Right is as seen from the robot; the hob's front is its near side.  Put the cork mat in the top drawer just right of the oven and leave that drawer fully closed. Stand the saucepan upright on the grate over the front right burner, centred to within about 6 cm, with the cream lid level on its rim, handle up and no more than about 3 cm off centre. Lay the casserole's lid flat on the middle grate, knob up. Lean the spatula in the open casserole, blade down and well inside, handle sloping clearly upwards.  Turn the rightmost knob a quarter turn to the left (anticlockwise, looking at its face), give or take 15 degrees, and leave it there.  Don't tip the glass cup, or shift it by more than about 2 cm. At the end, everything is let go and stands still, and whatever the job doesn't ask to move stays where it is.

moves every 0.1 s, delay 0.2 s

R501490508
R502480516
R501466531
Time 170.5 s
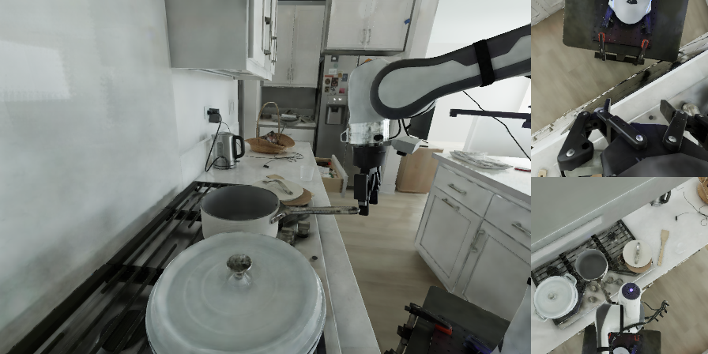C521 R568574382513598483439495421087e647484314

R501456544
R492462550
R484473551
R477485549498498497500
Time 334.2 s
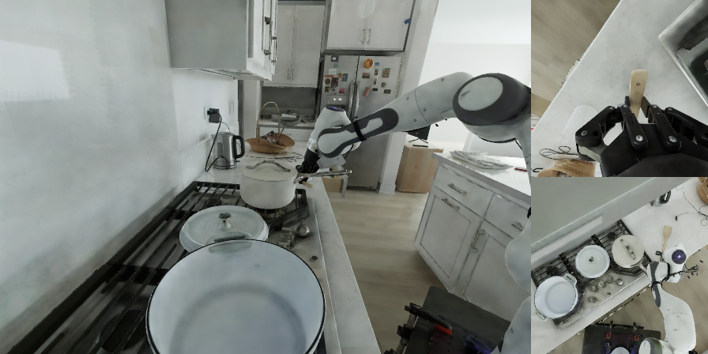C521 R543596495479593529418499442023e626508383

R524414480498497498490
R526416478499497498490
R523423465498494498490
R518430451498492498490
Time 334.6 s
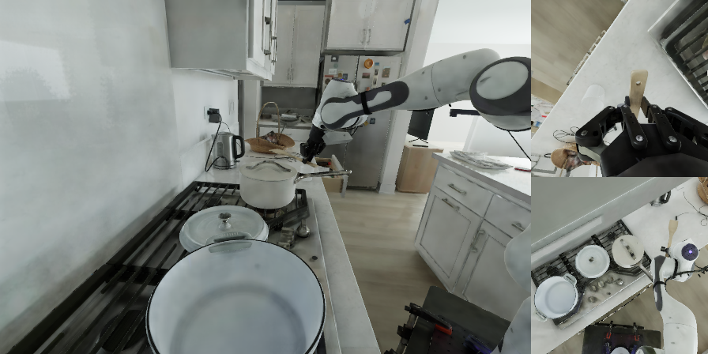C521 R546575494479593529418499443023e626502376

R510451441498490498490
R505470435498489497490
R504486431498489496490
R506496443499491496490
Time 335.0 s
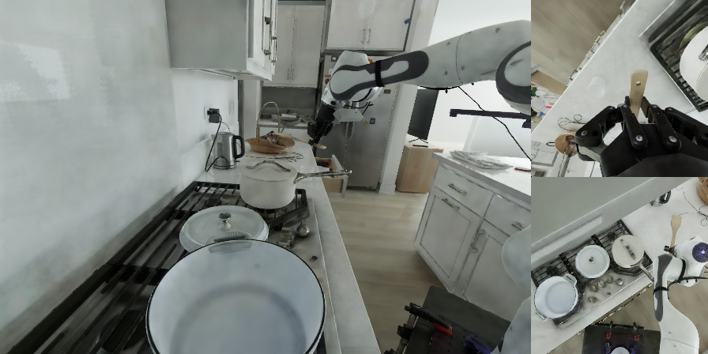C521 R549552486476593528421497439023e628494365

R507500444499491496490
R506500444500491496490
R504500440500490497490
R505499450501492497490
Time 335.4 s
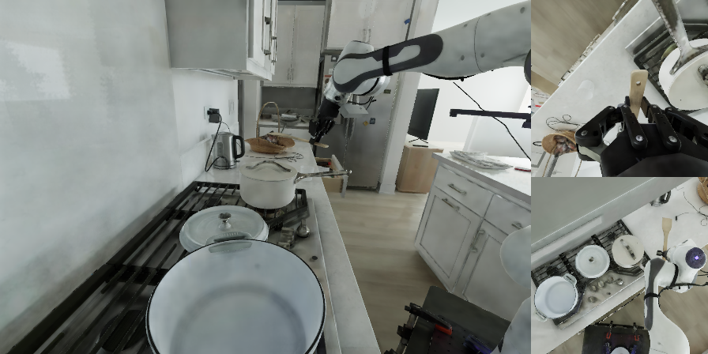C521 R547550472474593524426497433023e627489353

R505499449502492497490
R504500447502491497490
R503500443502490497490
R505501452503492497490
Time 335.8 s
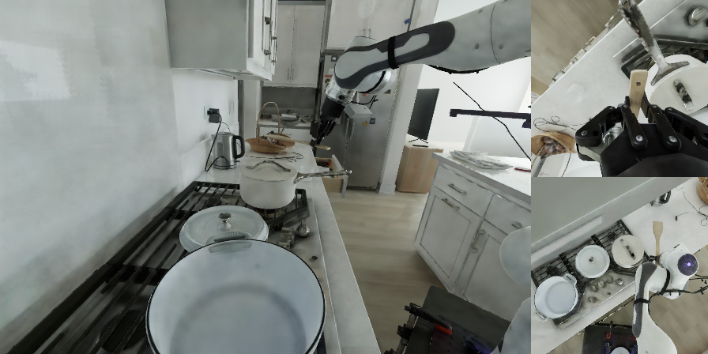C521 R545549460472594521431496428023e625485342

R504501450503492496490
R503501447502492497490
R501501442502491497490
R503500452501492497490e499500452
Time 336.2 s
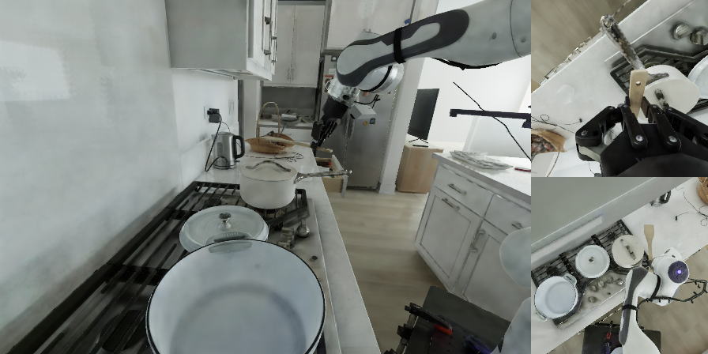C521 R543549448471594520436497424023e623484331

R504500450501492497490e501502452
R503500447501491498490
R502501441500490498490
R504501450500491498490
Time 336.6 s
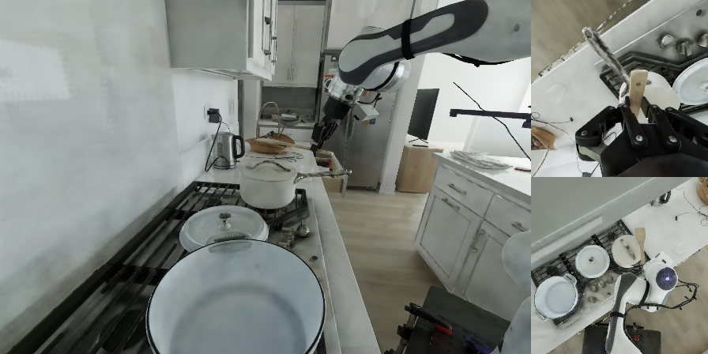C521 R541548437471594520440498420023e622484321

R504501448500491498490
R504501446500490498490
R502501442500489498490
R503502451500491498490
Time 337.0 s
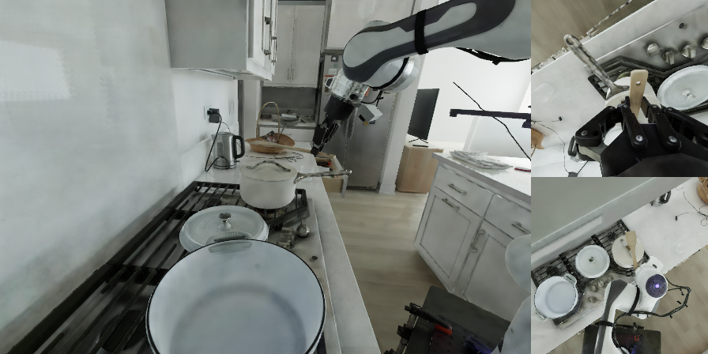C521 R539548425469594518446498416023e623484312

R504502450500491498490
R504502448499490498490
R503503443498489498490
R504502452498490498490
